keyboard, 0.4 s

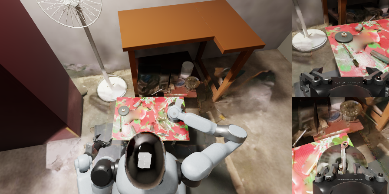R 229 1121 630, 22 80 56, 93 0 -37, 35. L -331 1172 421, 24 59 77, 96 -1 -29, 102. Camera 1293, -2 83 55, 100 2 0

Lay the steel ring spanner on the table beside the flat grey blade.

R> d8 f26 w25 x1
